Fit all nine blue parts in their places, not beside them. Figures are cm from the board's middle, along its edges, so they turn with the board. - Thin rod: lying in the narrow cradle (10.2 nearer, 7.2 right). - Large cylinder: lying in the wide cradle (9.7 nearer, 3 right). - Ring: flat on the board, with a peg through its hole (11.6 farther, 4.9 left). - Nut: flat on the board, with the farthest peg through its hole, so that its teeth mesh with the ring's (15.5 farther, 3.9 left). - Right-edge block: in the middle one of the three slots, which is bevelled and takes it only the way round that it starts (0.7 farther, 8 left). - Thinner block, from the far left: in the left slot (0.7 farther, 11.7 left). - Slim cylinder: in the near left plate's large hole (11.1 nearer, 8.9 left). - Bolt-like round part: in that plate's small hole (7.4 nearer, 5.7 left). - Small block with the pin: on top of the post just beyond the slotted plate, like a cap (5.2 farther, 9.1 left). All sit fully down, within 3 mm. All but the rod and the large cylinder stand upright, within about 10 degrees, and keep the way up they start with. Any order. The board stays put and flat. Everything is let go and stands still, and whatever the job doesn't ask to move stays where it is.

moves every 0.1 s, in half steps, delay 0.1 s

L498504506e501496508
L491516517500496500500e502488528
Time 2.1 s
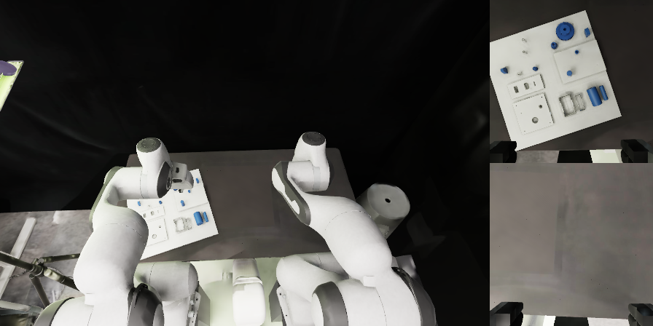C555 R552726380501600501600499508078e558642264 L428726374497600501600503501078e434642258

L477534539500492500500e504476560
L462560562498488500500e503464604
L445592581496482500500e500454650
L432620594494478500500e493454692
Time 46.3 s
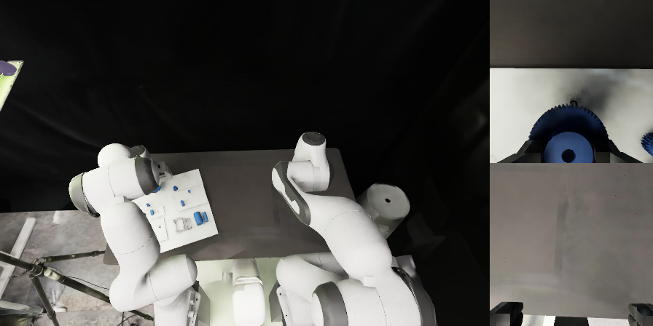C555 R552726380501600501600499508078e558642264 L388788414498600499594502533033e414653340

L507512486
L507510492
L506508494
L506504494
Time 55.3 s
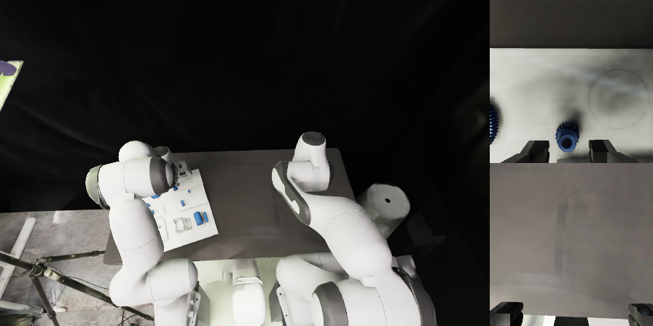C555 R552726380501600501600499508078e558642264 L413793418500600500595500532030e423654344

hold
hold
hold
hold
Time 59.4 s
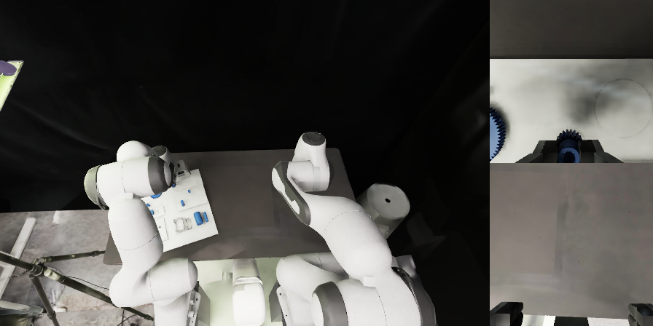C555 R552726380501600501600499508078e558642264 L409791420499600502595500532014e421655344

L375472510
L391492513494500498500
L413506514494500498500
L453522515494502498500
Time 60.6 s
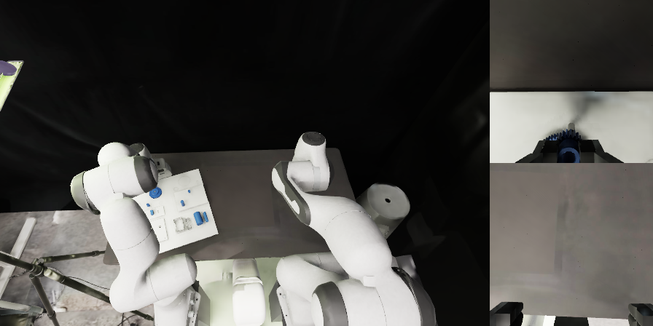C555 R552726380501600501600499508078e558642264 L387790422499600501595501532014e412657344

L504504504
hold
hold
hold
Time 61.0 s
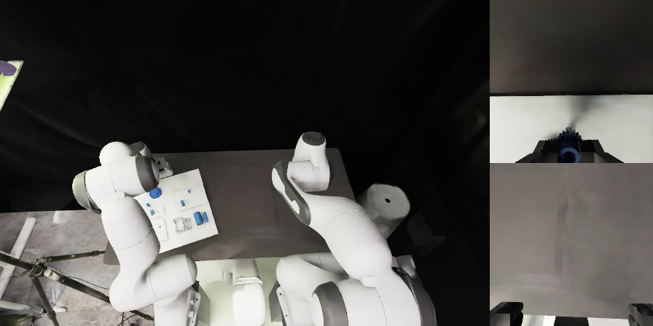C555 R552726380501600501600499508078e558642264 L388791423499600500595501531014e413657345

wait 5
L500502498500498500500
L500506498500496500500
L500508498
L500512498
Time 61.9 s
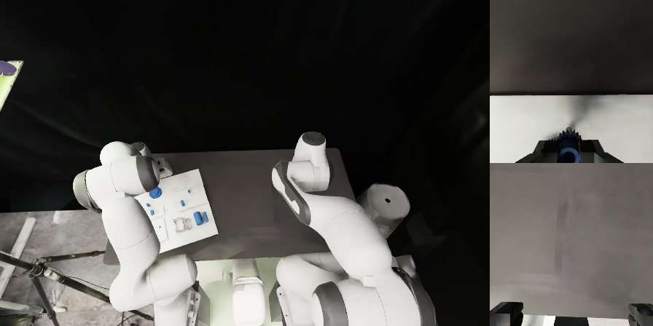C555 R552726380501600501600499508078e558642264 L388791422499600500595501532014e413657345

L500514500
L500516500
L500512502
L500510504
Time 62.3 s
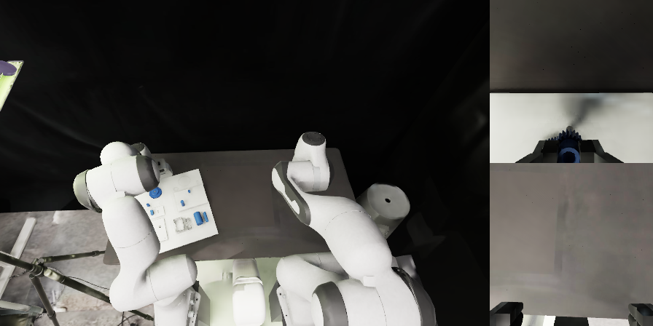C555 R552726380501600501600499508078e558642264 L388792422500600499595501532014e413658345

L500506506
L500506504
L500506504
L500504504
L500504504
L500504504
L500504504
hold
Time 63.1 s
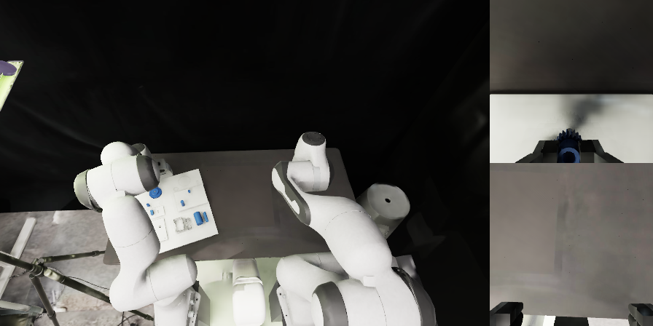C555 R552726380501600501600499508078e558642264 L388793422500600499595501533014e413659346

hold
hold
hold
hold
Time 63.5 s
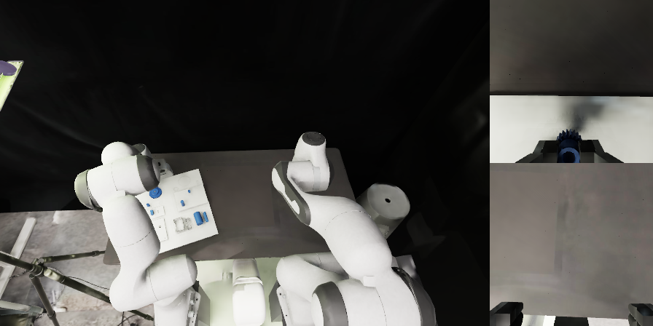C555 R552726380501600501600499508078e558642264 L388794422499600500594501533014e413659346

L500502500
L500504500
L500508500
L500512500
L500514500
L500516500
L500516500
L500516500
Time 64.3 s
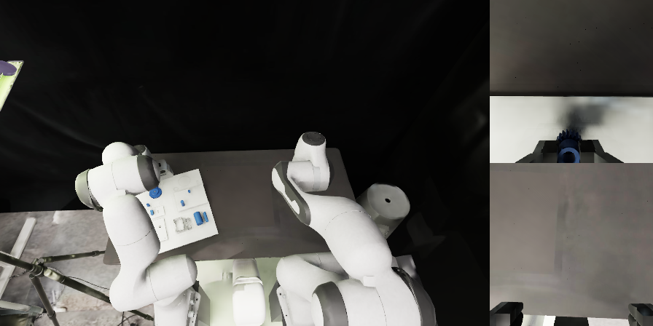C555 R552726380501600501600499508078e558642264 L388795422499600500594501533014e412660347

L500510500
L500506500
hold
hold
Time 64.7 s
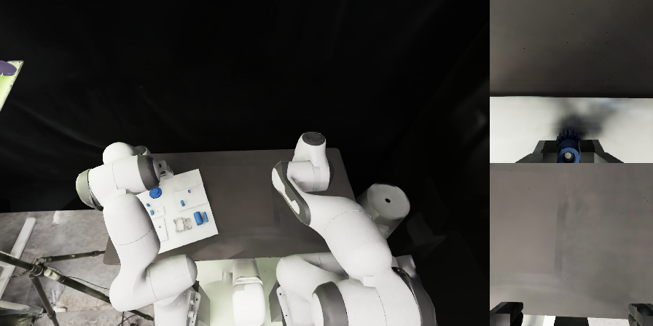C555 R552726380501600501600499508078e558642264 L388797422499600500594501533014e412661348

hold
L500502500500500500514
L500502500500500500512
L500502500500500500509
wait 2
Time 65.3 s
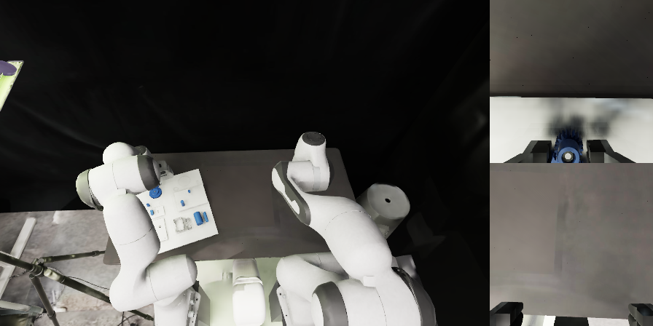C555 R552726380501600501600499508078e558642264 L388797422499600500594501533025e412661348

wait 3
L500490500
L500480500
L506452498
L512426495
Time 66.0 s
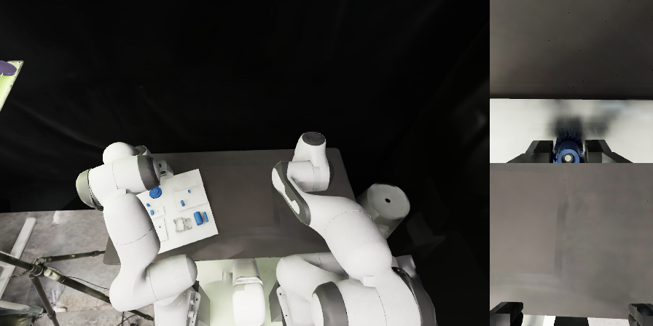C555 R552726380501600501600499508078e558642264 L388797423499600500594501534023e412661348

L545424483
L576430469
L622450450494502498500
L655466436494502498500
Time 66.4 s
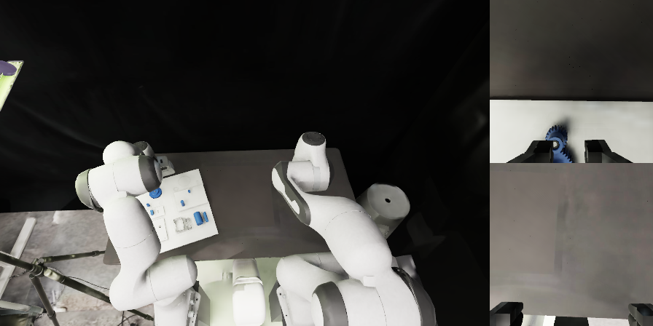C555 R552726380501600501600499508078e558642264 L392790424499600503594501534023e416657345

L673476429494504498505
L675480427496504500505
L653490434
L626502440
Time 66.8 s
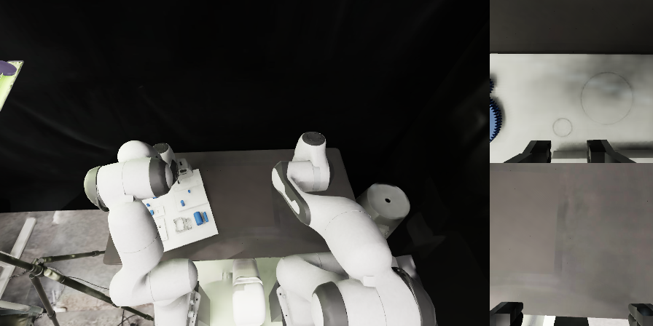C555 R552726380501600501600499508078e558642264 L418788418500600500595500532027e424652342

L579506451
L545510463
L516504473
L501498480
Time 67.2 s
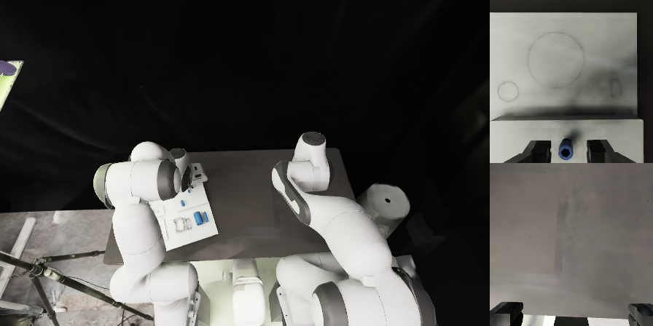C555 R552726380501600501600499508078e558642264 L432791414500600500595500532027e430651341

L497496486
L497496486
L497496486
L497496486
L497494488
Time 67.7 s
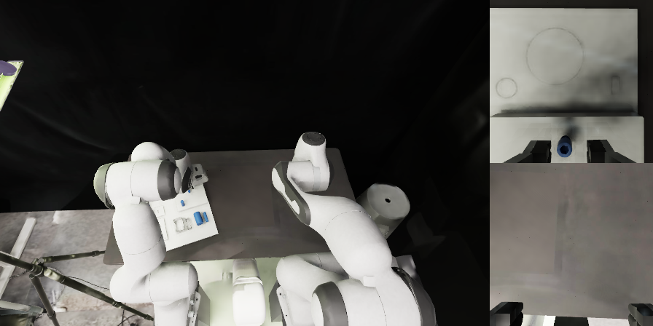C555 R552726380501600501600499508078e558642264 L432791413499600500595501532027e430651341

L497492490
L496492494
L496490496
L496492498
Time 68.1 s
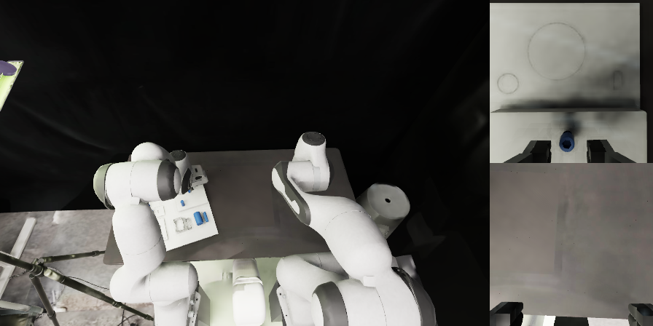C555 R552726380501600501600499508078e558642264 L432791412499600500595501532027e430651340

L498496500
hold
hold
L504504500
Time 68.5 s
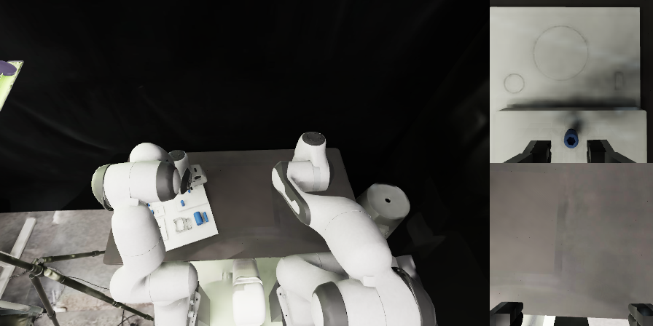C555 R552726380501600501600499508078e558642264 L431790411499600500595501532027e430650339

L504504500
L502504500
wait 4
L500510502
L500518502
L500526502
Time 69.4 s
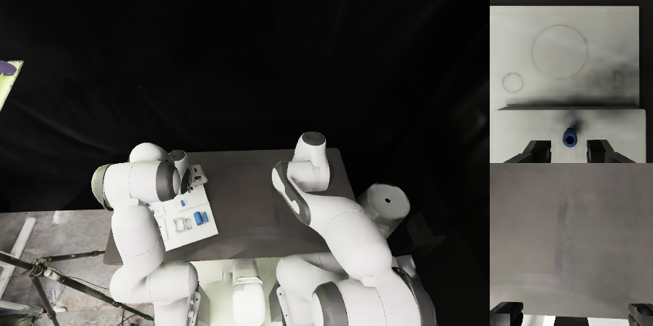C555 R552726380501600501600499508078e558642264 L432790411499600500595501532027e430650339

L500530504
L502528506
L501524510
L499518512
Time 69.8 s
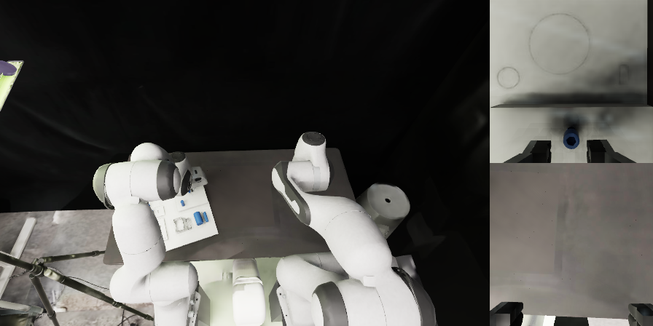C555 R552726380501600501600499508078e558642264 L432793410499600499595501532027e430651341

L499514514
L499510516
L499510516
L499508514
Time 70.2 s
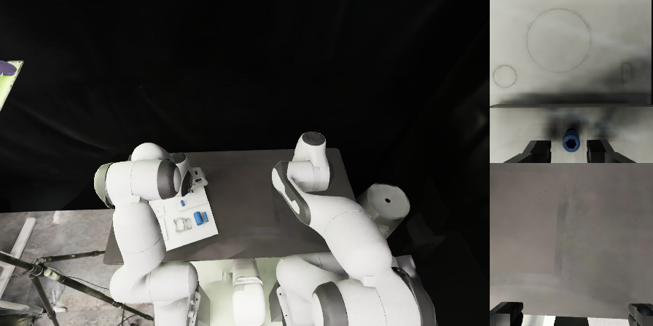C555 R552726380501600501600499508078e558642264 L432794410500600499595501532027e430652342

L499508514
L499508512502500500495
L499506508502500500495
L498504506500500500491
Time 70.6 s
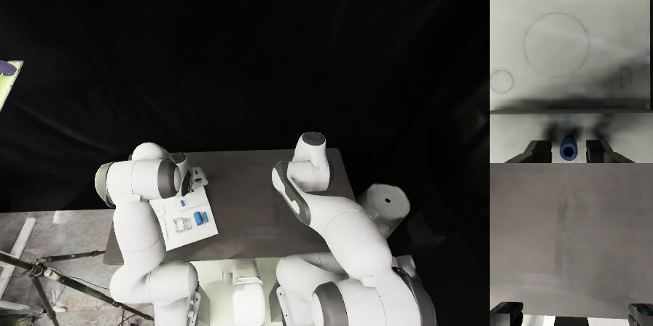C555 R552726380501600501600499508078e558642264 L432795411500600500595500532021e430653343

L498502502500500500493
L498500500500500500492
L498498498500500500495
L498498498500500500495
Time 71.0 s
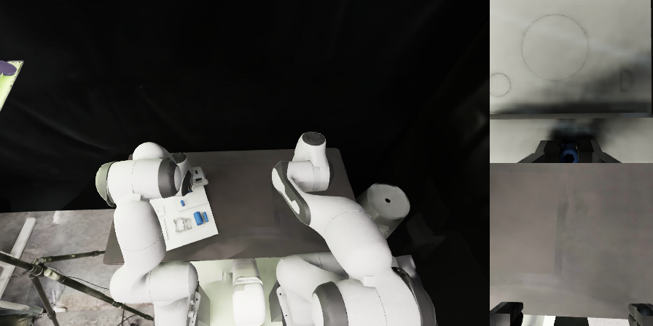C555 R552726380501600501600499508078e558642264 L432795412500600500595500532012e429653343

L498498498500500500495
L498500498500500500506
hold
hold
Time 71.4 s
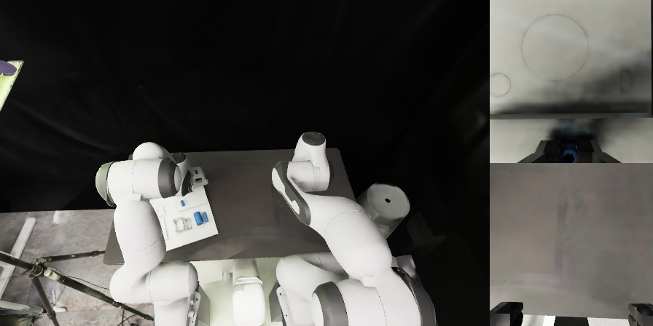C555 R552726380501600501600499508078e558642264 L432795412500600500595500532012e429653343

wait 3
L498492498
L498484498
L498454498
L498424498
L491410485
L484400473
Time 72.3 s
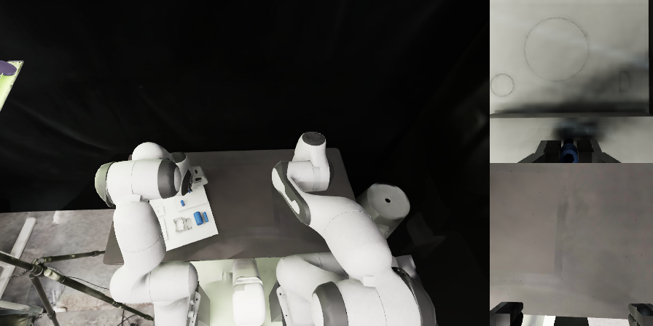C555 R552726380501600501600499508078e558642264 L432793412499600500595500532012e429652342

L464420435
L447446398
L431468361
L420480342
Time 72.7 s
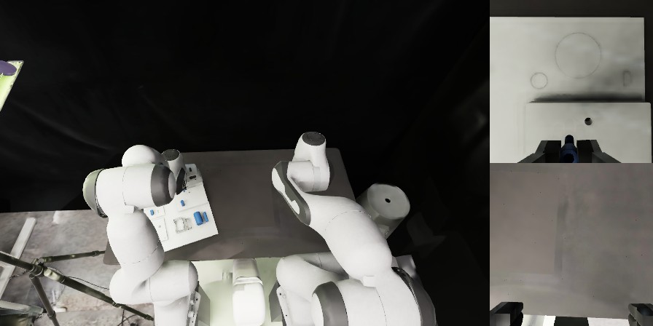C555 R552726380501600501600499508078e558642264 L427784409499600502595501532012e428646333

L415486336
L413488336
L420498346
L427506357
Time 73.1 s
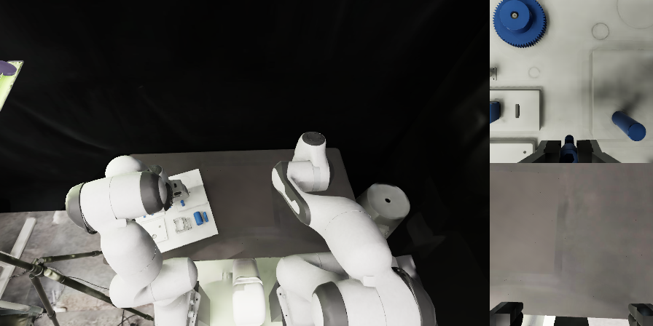C555 R552726380501600501600499508078e558642264 L413785388499600499595501532012e425641323

L449518390
L465528420
L485528455
L497530478
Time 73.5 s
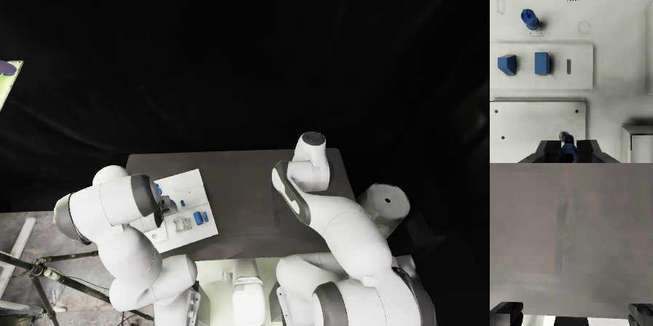C555 R552726380501600501600499508078e558642264 L402788369499600500595501533012e422640319

L503526490
L504522496
L504514496
L504508498
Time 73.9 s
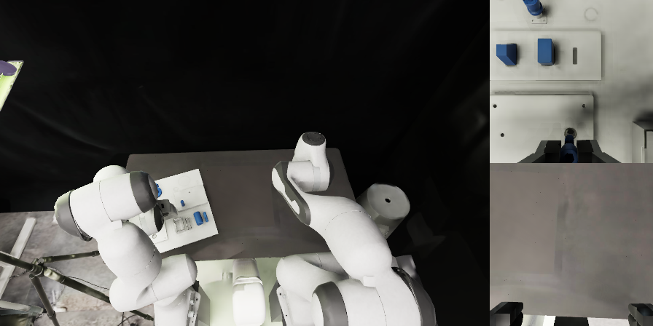C555 R552726380501600501600499508078e558642264 L401791367499600500595501532012e420641321

L502506500
L502504502
L502504502
L502504502
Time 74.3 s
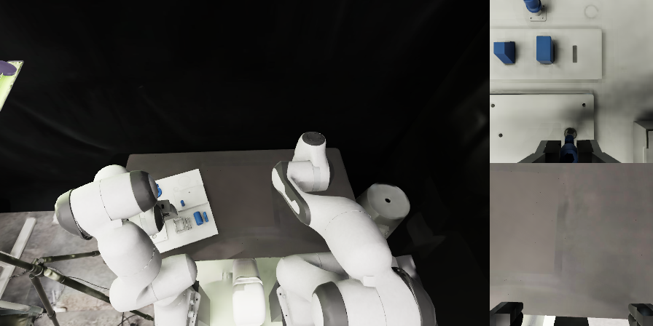C555 R552726380501600501600499508078e558642264 L401791367499600500595501532012e420641322

hold
hold
hold
hold
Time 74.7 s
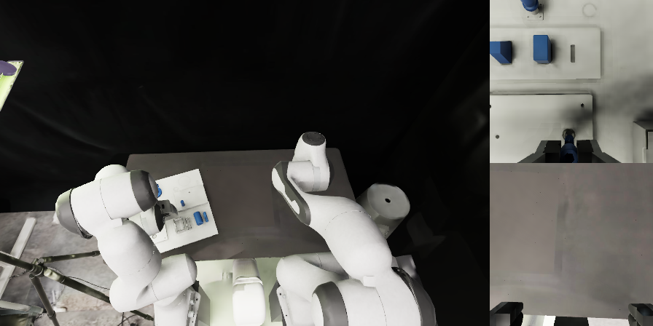C555 R552726380501600501600499508078e558642264 L402792367500600500595500532012e420642323

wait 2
L500502500
L500506500
L500510500
L500514500
L500514500
L500514500
